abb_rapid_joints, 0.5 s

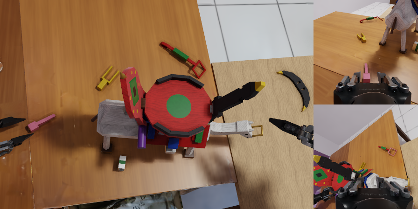R joints -28 16 -21 120 128 -16 18, 483 -127 244, 57 62 -54, 8 -69 -72, 28. L joints 4 -31 66 -45 -66 -25 57, 540 384 45, 42 -71 -56, -87 -50 -1, 40. Camera 294 213 872, 34 -16 -93, -6 -99 14
T_ROB_R: MoveAbsJ [-27.7,15.9,-20.8,119.5,127.5,-16.2,17.6], vmax, fine, tool0;
T_ROB_R: g_MoveTo 28.2;
T_ROB_L: MoveAbsJ [3.6,-31.3,65.6,-45.4,-66.3,-24.7,56.6], vmax, fine, tool0;
T_ROB_L: g_MoveTo 39.6;

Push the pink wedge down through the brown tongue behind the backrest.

T_ROB_R: MoveAbsJ [-26.3,14.6,-20.0,119.1,127.7,-18.4,18.7], vmax, fine, tool0;
T_ROB_R: g_MoveTo 28.6;
T_ROB_L: MoveAbsJ [4.7,-31.7,65.8,-45.0,-66.7,-23.1,53.9], vmax, fine, tool0;
T_ROB_L: g_MoveTo 35.0;
